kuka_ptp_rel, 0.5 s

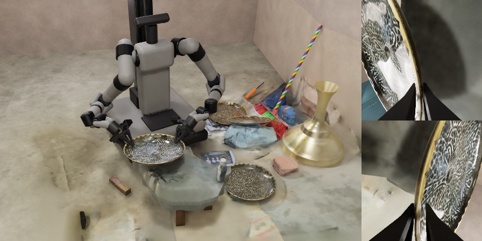R joints 37 26 55 -135 -23 -64 -63, 337 -281 310, 68 46 -57, 38 44 82, 13. L joints -13 33 -32 -119 -61 -39 -41, 413 -83 307, 23 -79 -57, 1 59 -81, 8. Camera 1642 -719 1373, -73 39 -56, 47 88 0

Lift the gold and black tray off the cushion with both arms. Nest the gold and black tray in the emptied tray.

R: PTP_REL {A1 0.61, A2 0.52, A3 2.46, A4 -0.42, A5 4.78, A6 0.20, A7 -2.70}
R: GRIP(40.2)
L: PTP_REL {A1 -1.62, A2 1.08, A3 -0.97, A4 0.14, A5 1.70, A6 0.69, A7 -0.15}
L: GRIP(0.0)
